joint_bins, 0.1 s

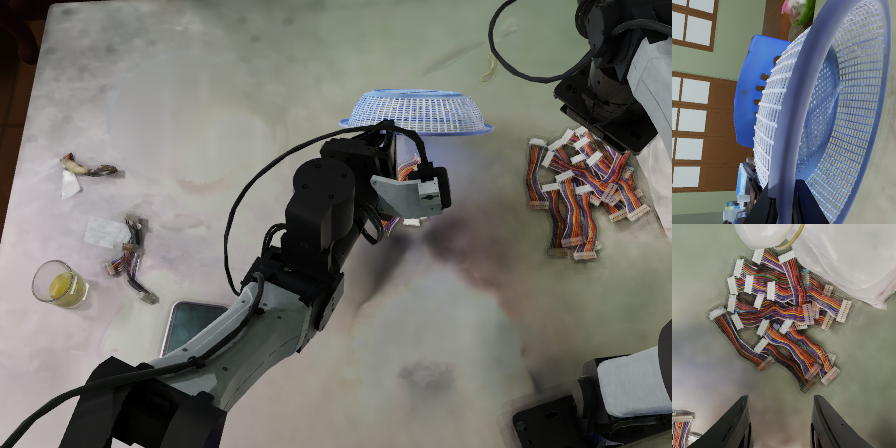R joints -11 87 81 -76 11 51, 275 -320 193, 10 -22 -97, -90 -44 1, 31. L joints -42 97 47 34 -1 74, 364 -98 171, 72 -64 -28, -38 -2 -92, 10. Camera 2 -2 864, 37 -1 -93, -30 -95 -11

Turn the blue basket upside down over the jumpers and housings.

128 128 128 128 128 128 82 128 131 124 136 128 127 11
